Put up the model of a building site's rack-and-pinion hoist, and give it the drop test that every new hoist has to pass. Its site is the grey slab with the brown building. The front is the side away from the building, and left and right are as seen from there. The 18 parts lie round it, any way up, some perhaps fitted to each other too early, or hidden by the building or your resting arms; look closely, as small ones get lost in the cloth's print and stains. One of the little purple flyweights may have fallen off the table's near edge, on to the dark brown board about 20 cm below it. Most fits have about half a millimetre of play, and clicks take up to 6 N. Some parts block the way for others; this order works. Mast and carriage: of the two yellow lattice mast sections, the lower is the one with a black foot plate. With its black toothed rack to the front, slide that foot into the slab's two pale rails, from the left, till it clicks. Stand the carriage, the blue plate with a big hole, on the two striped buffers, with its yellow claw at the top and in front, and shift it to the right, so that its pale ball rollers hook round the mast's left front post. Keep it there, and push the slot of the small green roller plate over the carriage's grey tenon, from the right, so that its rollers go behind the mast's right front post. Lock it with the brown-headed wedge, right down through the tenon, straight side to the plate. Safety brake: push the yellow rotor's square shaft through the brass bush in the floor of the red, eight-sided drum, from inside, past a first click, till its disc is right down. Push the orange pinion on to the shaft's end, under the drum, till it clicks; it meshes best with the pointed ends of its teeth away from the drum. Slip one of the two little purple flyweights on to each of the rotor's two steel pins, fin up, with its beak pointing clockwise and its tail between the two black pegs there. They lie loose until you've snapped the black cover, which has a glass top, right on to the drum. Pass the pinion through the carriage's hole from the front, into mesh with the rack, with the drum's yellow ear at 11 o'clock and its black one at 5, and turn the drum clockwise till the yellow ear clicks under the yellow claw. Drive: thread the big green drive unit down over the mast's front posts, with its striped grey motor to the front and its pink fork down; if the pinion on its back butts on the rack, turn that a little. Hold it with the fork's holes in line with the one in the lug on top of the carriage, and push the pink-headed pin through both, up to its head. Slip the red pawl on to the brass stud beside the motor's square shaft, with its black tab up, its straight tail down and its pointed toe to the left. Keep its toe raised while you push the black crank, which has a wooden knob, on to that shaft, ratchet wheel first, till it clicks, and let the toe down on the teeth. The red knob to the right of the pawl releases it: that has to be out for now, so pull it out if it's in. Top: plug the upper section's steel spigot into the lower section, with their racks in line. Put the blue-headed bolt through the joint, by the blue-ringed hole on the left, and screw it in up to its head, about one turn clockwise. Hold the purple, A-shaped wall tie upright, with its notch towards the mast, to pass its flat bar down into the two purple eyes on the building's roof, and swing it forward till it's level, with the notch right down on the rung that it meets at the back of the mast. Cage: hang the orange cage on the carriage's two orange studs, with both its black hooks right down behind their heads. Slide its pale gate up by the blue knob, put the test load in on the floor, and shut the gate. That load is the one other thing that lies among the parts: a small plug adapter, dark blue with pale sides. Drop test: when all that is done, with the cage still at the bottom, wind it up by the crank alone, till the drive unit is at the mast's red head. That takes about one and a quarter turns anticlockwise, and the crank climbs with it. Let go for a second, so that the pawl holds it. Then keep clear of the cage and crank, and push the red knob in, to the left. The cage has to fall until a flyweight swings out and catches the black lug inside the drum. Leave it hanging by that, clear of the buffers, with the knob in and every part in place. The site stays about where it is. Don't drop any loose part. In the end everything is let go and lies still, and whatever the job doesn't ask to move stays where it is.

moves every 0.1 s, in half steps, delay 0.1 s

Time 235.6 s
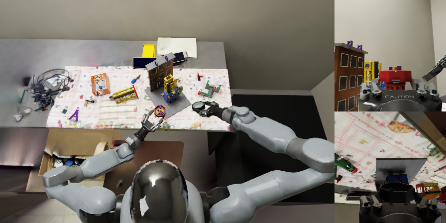C565 R542765384438556555427484434072e624667281 L493768376562480576578503437065e377745275

R447476489526498528490
R449480489526498526490
R449482487528498524490
R451482491531498520490
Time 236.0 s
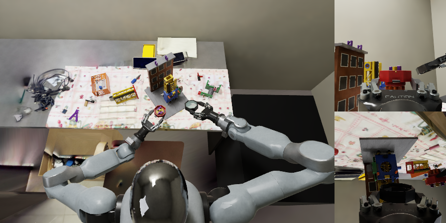C565 R532759382428530562432483429072e626676283 L493768376562480576578503437065e377745275

R447486487531496516490e498558530
R447486491533496512490e507580516
R448484495529500510490
R439484494522500507490
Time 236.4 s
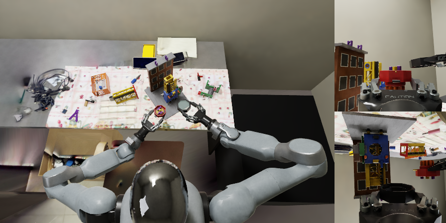C565 R521755380424507565435495424072e626687289 L493768376562480576578503437065e377745275

R451486493514498505490
R445486492506498504490
R437488494
R427486487e489534519
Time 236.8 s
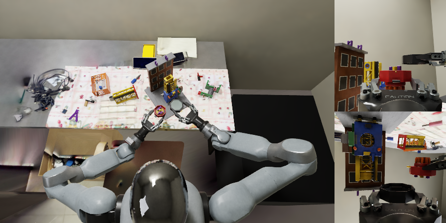C565 R510753379424500565435501424072e625697292 L493768376562480576578503437065e377745275

R449490489e498540500
R463494492
R466498496
R461496493
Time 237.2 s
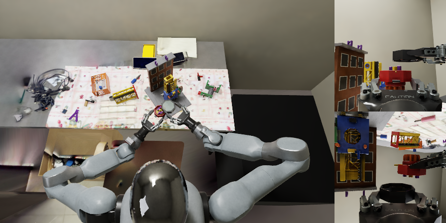C565 R500753377424499565435501424072e623702295 L493768376562480576578503437065e377745275

R470496496e496532500
R476496496e501536492
R484498497
R486498499
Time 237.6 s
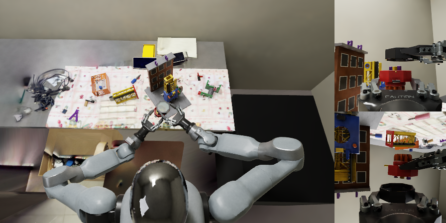C565 R494753376423499564436500423072e621707297 L493768376562480576578503437065e377745275

R484496499
R484496499e500522494
R484496497e501528490
R492496499
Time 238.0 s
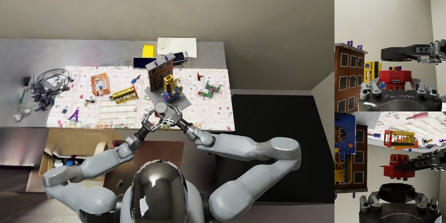C565 R491753375423499564436501423072e620710297 L493768376562480576578503437065e377745275

R498496500
R500494502
R500496502
R500496502
R500496502
R500496502
R500496502
R500496502
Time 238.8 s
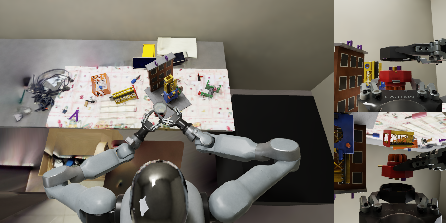C565 R490753375423499564436500423072e620711297 L493768376562480576578503437065e377745275

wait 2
R500508502498500500490
R498514502
R498518502498502500490
R500510500e501520490
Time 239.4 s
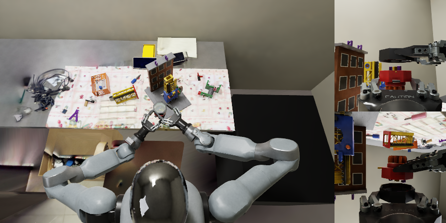C565 R490754376424500565435500424072e620712297 L493768376562480576578503437065e377745275

R500510500e503524488
R502512504
R500518504498500500490
R498514502
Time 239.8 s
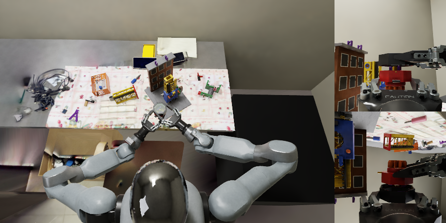C565 R490757376424500565435499424072e620716296 L493768376562480576578503437065e377745275

R500508500
Re501512492
Re501510492
hold
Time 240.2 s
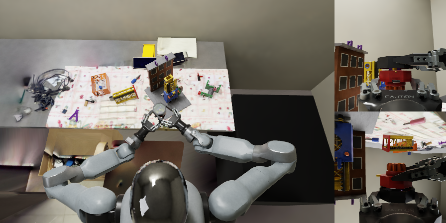C565 R489758376424500565435498424072e619717296 L493768376562480576578503437065e377745275

hold
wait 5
R502500502
hold
R502506502
